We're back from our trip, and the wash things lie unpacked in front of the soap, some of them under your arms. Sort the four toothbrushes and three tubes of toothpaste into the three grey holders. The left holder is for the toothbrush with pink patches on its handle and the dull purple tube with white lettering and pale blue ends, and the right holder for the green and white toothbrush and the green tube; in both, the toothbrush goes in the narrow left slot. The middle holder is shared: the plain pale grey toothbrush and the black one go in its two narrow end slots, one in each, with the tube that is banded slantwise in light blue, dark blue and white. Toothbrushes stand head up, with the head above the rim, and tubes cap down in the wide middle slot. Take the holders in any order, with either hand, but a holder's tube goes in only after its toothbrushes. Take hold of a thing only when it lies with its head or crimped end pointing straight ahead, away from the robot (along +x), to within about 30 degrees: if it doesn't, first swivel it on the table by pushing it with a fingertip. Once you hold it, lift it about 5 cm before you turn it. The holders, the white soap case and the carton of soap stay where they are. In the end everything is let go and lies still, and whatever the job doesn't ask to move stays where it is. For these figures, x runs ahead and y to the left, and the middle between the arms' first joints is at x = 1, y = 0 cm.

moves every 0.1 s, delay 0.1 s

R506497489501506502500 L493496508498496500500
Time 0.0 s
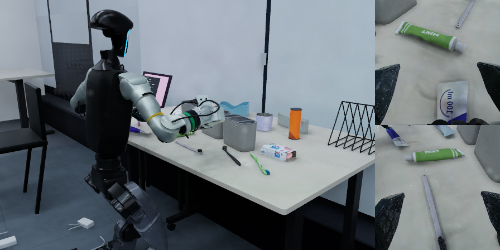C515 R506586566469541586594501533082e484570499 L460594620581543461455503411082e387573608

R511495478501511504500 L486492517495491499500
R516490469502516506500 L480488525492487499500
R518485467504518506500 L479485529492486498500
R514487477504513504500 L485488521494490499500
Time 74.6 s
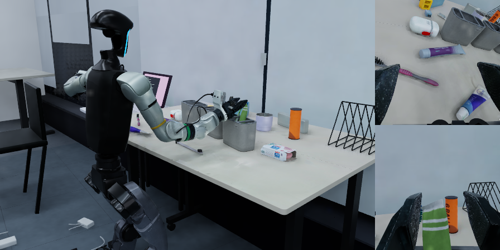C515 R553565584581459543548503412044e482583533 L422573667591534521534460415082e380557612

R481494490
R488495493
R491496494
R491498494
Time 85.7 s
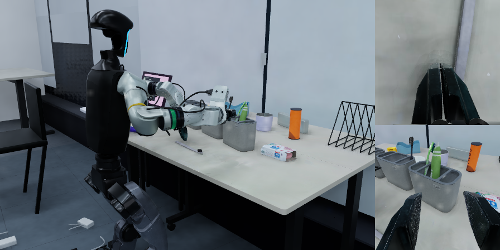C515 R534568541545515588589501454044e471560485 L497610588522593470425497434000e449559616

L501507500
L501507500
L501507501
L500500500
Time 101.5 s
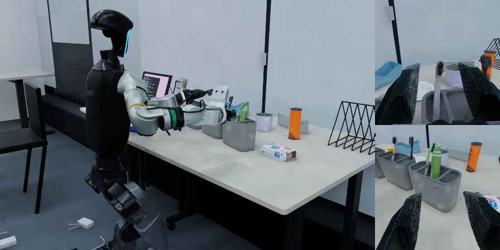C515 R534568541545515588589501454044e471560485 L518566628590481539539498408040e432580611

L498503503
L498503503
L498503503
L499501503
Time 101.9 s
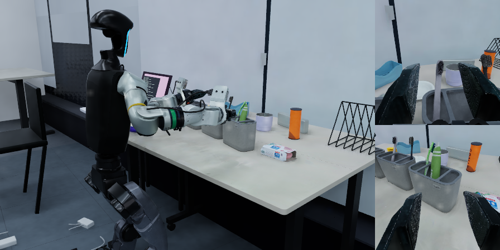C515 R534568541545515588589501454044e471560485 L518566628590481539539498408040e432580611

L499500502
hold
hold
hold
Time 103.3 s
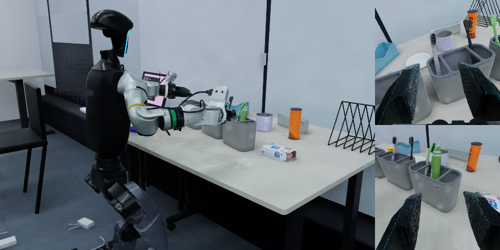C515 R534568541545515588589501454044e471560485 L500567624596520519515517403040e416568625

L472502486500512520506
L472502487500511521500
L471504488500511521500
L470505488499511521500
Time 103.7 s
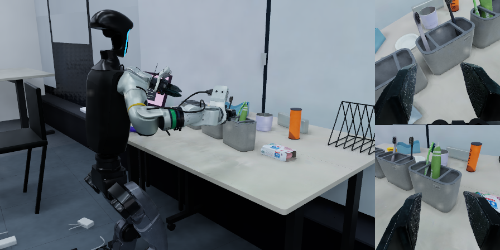C515 R534568541545515588589501454044e471560485 L490566619590543506496522403045e411557629

L470507489499510521500
L470508490499510521500
L469510491499510521500
L468513492499510521500
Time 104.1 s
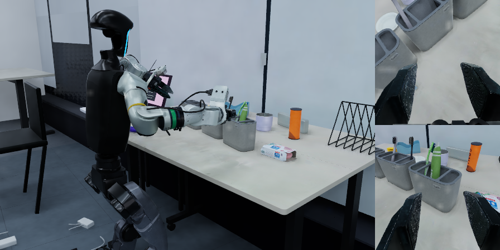C515 R534568541545515588589501454044e471560485 L480568615577564496477521405045e408547630

L468514493499509521500
L467517494500509521500
L465521495500509522500
L466526497500509521505
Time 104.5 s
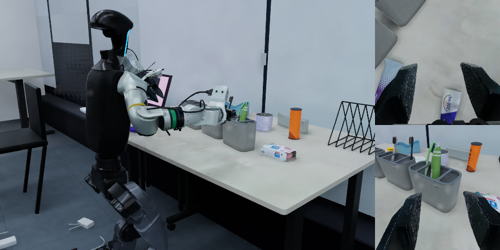C515 R534568541545515588589501454044e471560485 L468574612557581487459514410045e406542630

L468527500501508519505e490490496
L477521502501505514500e490489496
L480521501501504512500
L481523499499505511500
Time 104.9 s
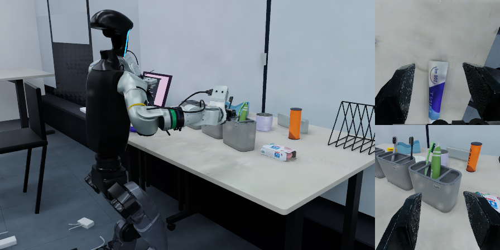C515 R534568541545515588589501454044e471560485 L458582611539591485449508415050e403540629

L480523501500504511500
L486516502501503507500
L490512502500502506500
L491512502500501506500
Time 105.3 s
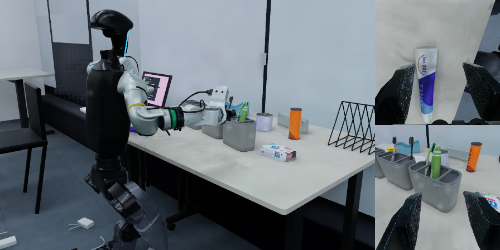C515 R534568541545515588589501454044e471560485 L452588611528595484443503418050e402540629

L492511503500501505500
L492510502500500505500e499497499
L493508502500500504500
L494507501499500504500
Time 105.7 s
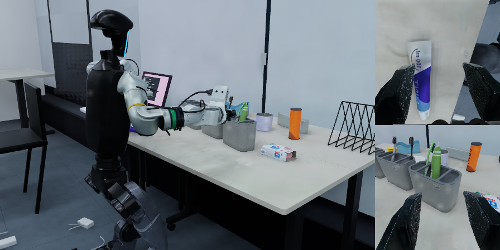C515 R534568541545515588589501454044e471560485 L449591611522596484440500420050e402540629

L493508501499500504500
L494507502499499504500
L496506502499499503500
L498504502
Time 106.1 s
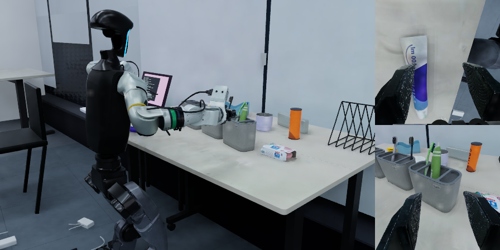C515 R534568541545515588589501454044e471560485 L447594611518597484439498421050e402540629

L499502502
hold
hold
L500501501
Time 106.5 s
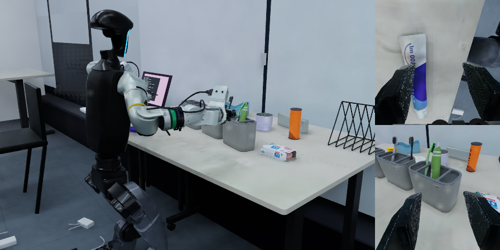C515 R534568541545515588589501454044e471560485 L447594611517597484439498421050e402540629

hold
hold
hold
hold
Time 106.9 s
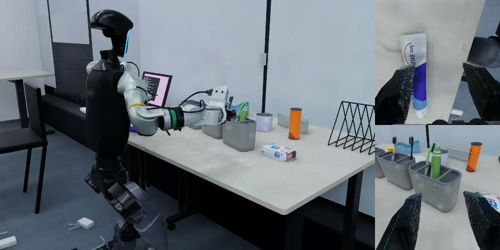C515 R534568541545515588589501454044e471560485 L447594611517597484440497420050e402540629

hold
L501502500500495500485
L503504499500489500485
L503505498500484500472
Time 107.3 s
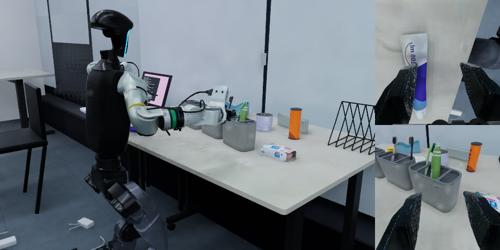C515 R534568541545515588589501454045e471560485 L448595612518597485443498418040e402541629

L503506498500482501479
L502510498499482501473
L502514498499483501483e504503501
L500525498499490501495e501506500
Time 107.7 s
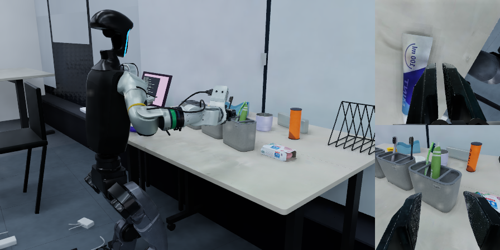C515 R534568541545515588589501454045e471560485 L449598611521597490463499407000e405546630

L500533497499495500500
L501533500
L503527503
L510515511502499499500
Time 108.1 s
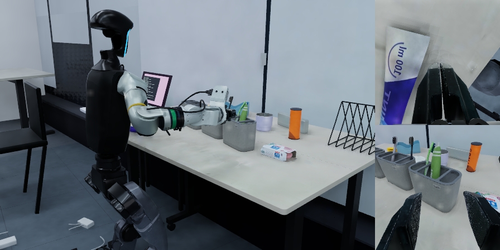C515 R534568541545515588589501454045e471560485 L448610610520597489468496405000e406550630

L516506518501496499500
L520500525501490499500
L519500528501485500500
L518499530501482500500
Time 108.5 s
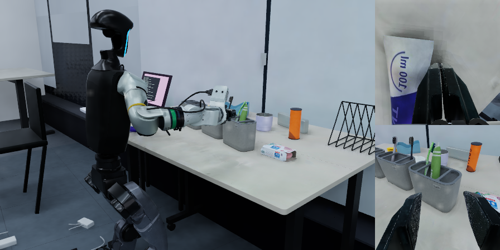C515 R534568541545515588589501454045e471560485 L455612617522597492477498403000e409553630

L516499532500480500500
L510499533500480500500
L507498535501481500500
L503498527501485500500
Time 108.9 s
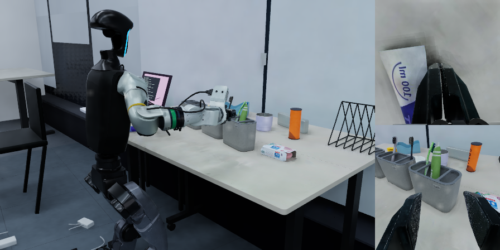C515 R534568541545515588589501454045e471560485 L459612628523597497500497400000e412554630

L501499520501490500500
L500499510501495500500
L501498506
L504490496
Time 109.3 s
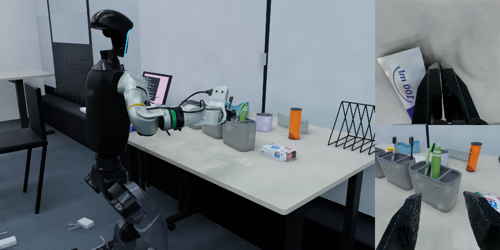C515 R534568541545515588589501454045e471560485 L459612632522597500509497400000e413553630

L506482488
L513466495499498500500
L517455508498495500500
L514464518498491502514
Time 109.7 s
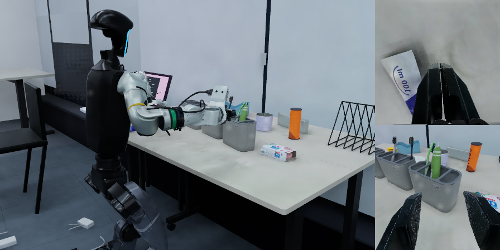C515 R534568541545515588589501454045e471560485 L463602633522598503512500401000e416551631

L507480519497490504514
L504490516497492504511e515484501
L503493513499494503500e510484500
L499498511500494502521
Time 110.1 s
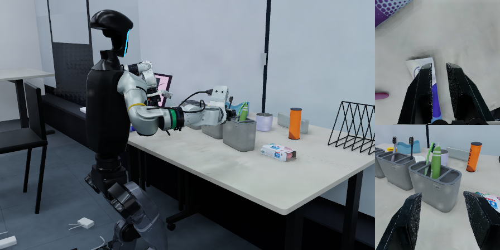C515 R534568541545515588589501454045e471560485 L466596638517598502522498403014e422546632

L495502509500494503520
L496501506500495501531
L496501505501495501522
L498501502500497500512
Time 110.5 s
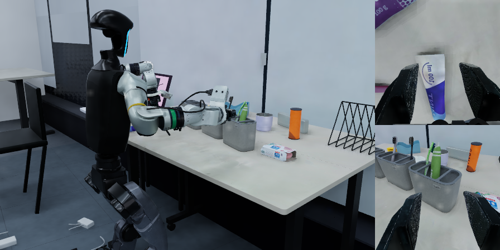C515 R534568541545515588589501454045e471560485 L463598641512599503529499404052e422545632

L498501503500496499522
L497501503500496499520e496494500
L497500502500496499511e496493500
hold
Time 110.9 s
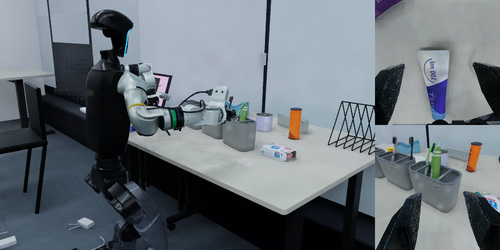C515 R534568541545515588589501454045e471560485 L460600642511599504534500406073e421545632

L502498499
L504496500
L504496501
L504496501
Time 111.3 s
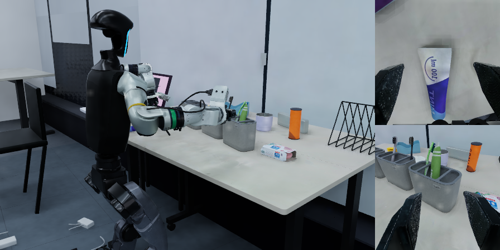C515 R534568541545515588589501454045e471560485 L460600642511599503535499406073e421544632

L504496501
L503497501
L502498501
L501498501
hold
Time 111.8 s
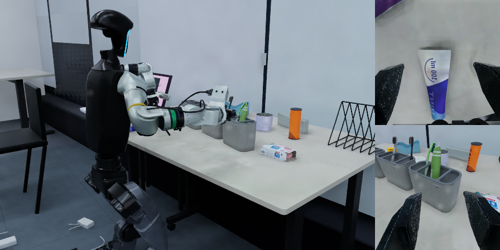C515 R534568541545515588589501454045e471560485 L461599642512599503535499406073e421544632

hold
hold
hold
L499502500500502500483
L499504501500504501483
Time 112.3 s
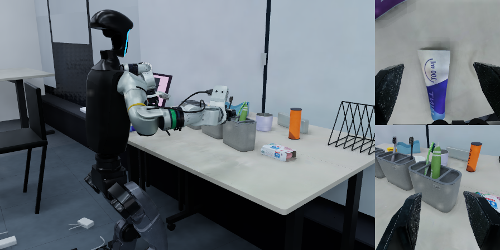C515 R534568541545515588589501454045e471560485 L461599642513599502534498406067e421544632

L498506502500505501472
L496508503500506501480
L496509501500506501472
L497510502501506501480
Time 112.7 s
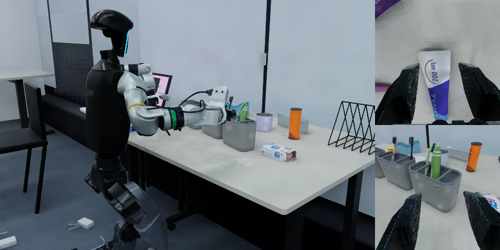C515 R534568541545515588589501454045e471560485 L461601642513599501529497404036e421544632

L497516502501504501487
L497522502
L499524501
L500522501
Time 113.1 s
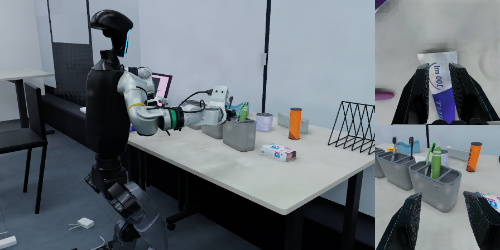C515 R534568541545515588589501454045e471560485 L460606642512599501525498403019e420546632

L500514501
L499508501
L499502500500500501518
L499501500500500501518
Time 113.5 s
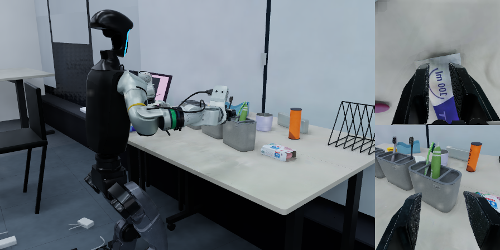C515 R534568541545515588589501454045e471560485 L460610642513599501524498403026e420548631

L498499500500500501529
L498499499500500501520
L498498499500500501529
L499497500500500501520
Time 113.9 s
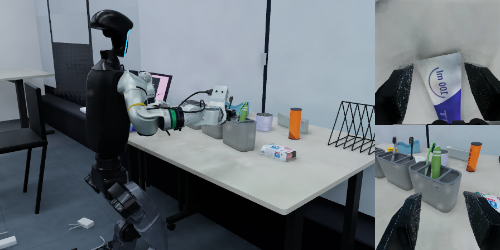C515 R534568541545515588589501454045e471560485 L460609643512599502524499403062e420548631

L499504500500500500511
L499513499
L499512500
L500507500
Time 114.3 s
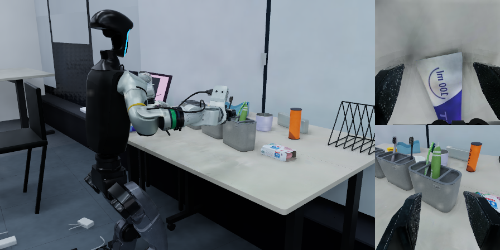C515 R534568541545515588589501454045e471560485 L460611642513599501524498403073e420548631

L499503500500500501460
L499503500500500501460
L498503500500500501460
L498504500500501501460
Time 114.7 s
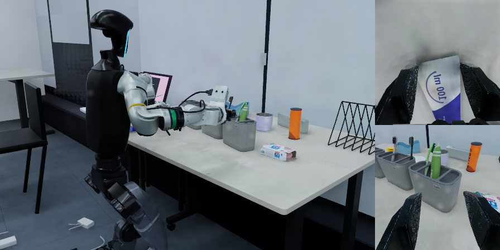C515 R534568541545515588589501454045e471560485 L461611642514599501524497403036e420549631

L496504500500500502470
L496503500500500502488
L495503502
L495503502
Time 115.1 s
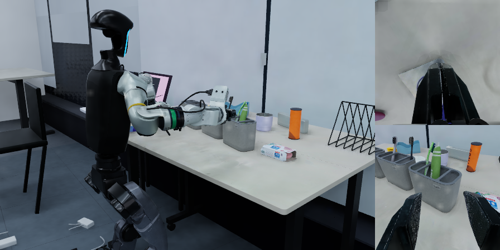C515 R534568541545515588589501454045e471560485 L462611642515599500523496403000e421549631

L495503502
L495489502
L495475502
L497464499
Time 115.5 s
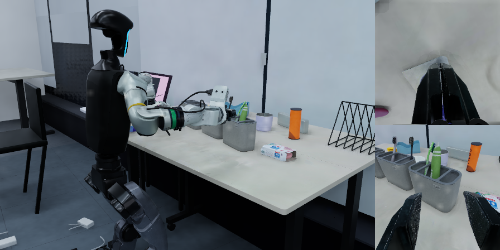C515 R534568541545515588589501454045e471560485 L460610643513599502524499403000e421548631

L502460496
L501474496e500483500
L500488496e500489500
L500498496
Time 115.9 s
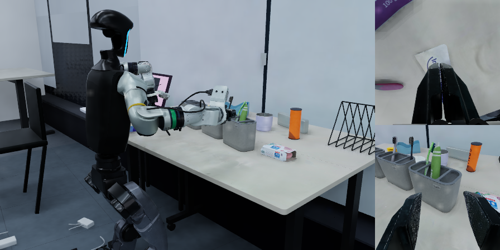C515 R534568541545515588589501454045e471560485 L460598644512599503524500403000e420542632

L501500497
L502498499
L503497499
L502498499
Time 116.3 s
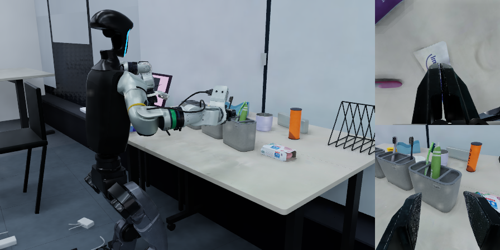C515 R534568541545515588589501454045e471560485 L459599643512599502524499403000e420541632

L501499499
hold
hold
L500499500500500500519
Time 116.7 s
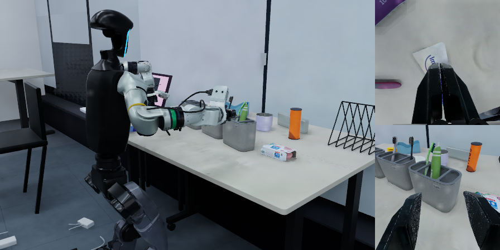C515 R534568541545515588589501454045e471560485 L460598643512599502524499403000e420541632

L500499500500500500519
L500500500500500500513
hold
hold
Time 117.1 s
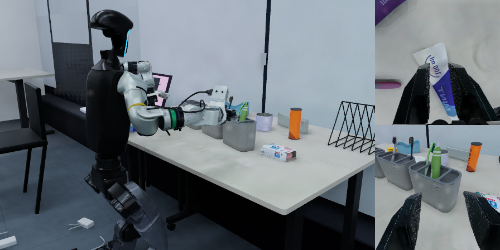C515 R534568541545515588589501454045e471560485 L460598643512599502524499403018e420541632

hold
hold
L500500500500500500519
L500500500500500500519
L500500500500500500510
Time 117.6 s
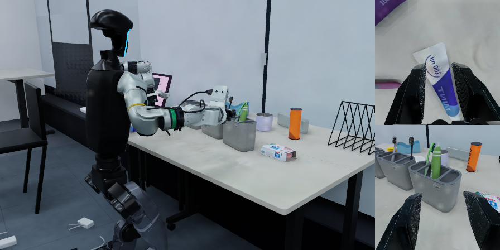C515 R534568541545515588589501454045e471560485 L460598643512599502524499403031e420541632

hold
hold
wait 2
L500500500500500500519
L500500500500500500519
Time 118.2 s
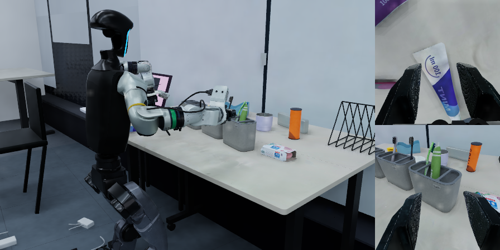C515 R534568541545515588589501454045e471560485 L460598643512599502524499403044e420541632

L500500500500500501511
hold
hold
hold
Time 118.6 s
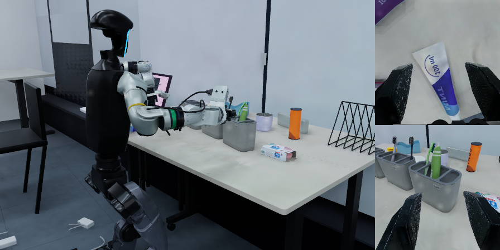C515 R534568541545515588589501454045e471560485 L460598643512599501524498403055e420541632

hold
L500500500500500500519
L500500500500500500519
L500500500500500500511
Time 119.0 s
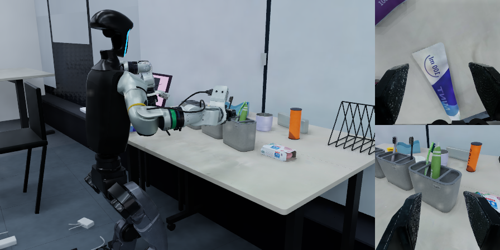C515 R534568541545515588589501454045e471560485 L460598643512599501524498403072e420541632

hold
hold
hold
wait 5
L499503502500499500482
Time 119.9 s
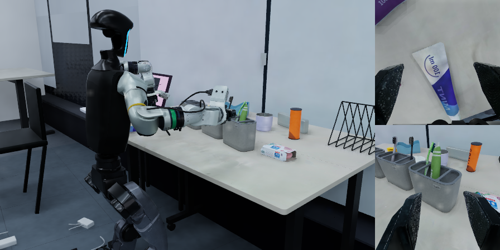C515 R534568541545515588589501454045e471560485 L460598643512599501524498403074e420541632

L497506503500497500482
L497508504500496500472
L496509504500496499480
L496509504500495499472
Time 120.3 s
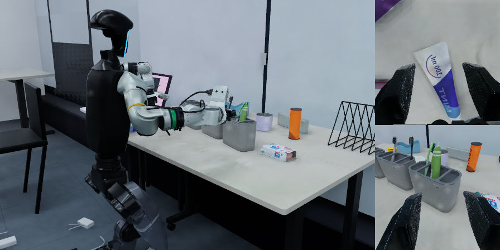C515 R534568541545515588589501454045e471560485 L459600644511599502527499404045e420542632

L496510504500495499480
L498514503500497499487
L499519502
L500522502
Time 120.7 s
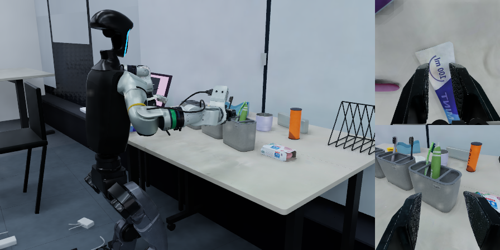C515 R534568541545515588589501454045e471560485 L457605644512599502531498405019e419544632

L501521502
L501513502
L500506502
L500501501500499500518
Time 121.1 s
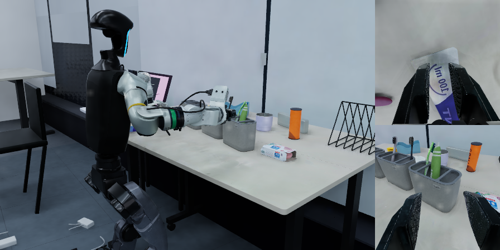C515 R534568541545515588589501454045e471560485 L458610645513599502531498405018e419546632

L499499500500500501518
L499498500500500501529
L499497499500500500520
L499497499500500500529
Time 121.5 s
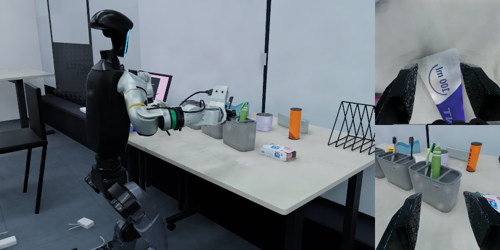C515 R534568541545515588589501454045e471560485 L458610645512599503531499405048e420546632

L499496500500500500521
L500504499499500500512
L500512500
L500511501
